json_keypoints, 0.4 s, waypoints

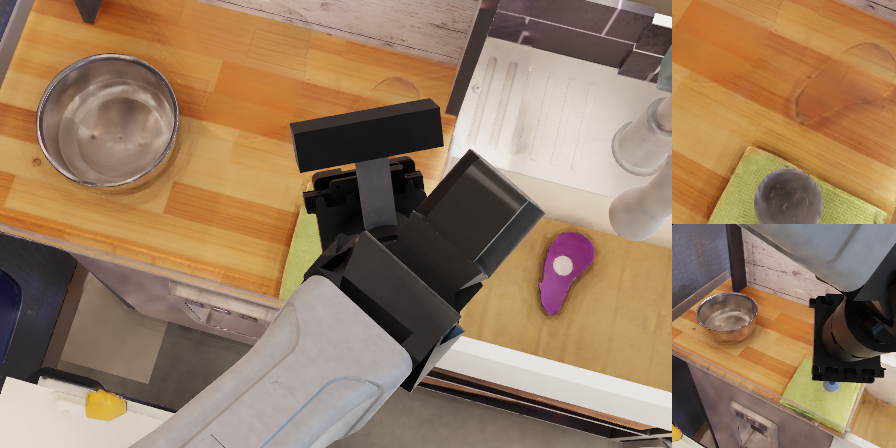R 308 -100 60, 51 29 -81, 45 -89 -3, 18. Camera 152 -120 769, 24 6 -97, 26 -97 0
{"arm": {"points": [246.2, -134.8, 156.8, 299.0, -83.5, 60.2, 316.0, -117.3, 59.0]}}

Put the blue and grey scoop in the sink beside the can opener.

{"arm": {"points": [246.3, -136.4, 166.3, 304.5, -93.7, 69.9, 313.5, -111.6, 69.5]}}
